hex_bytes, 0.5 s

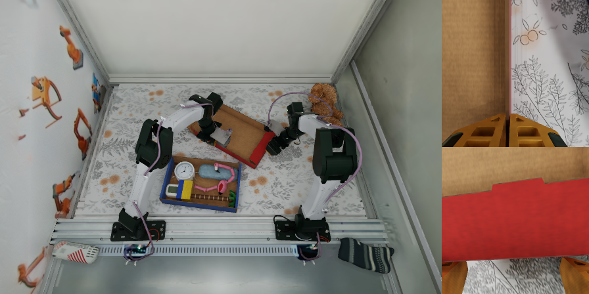R 236 914 538, -36 92 12, 63 15 77, 71. L -26 908 548, 24 97 -10, -55 4 -84, 2. Camera 946, 0 87 50, 100 0 0

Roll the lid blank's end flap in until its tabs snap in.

7E875D7F18737CE76A5BD8048048017FF80480FFFF
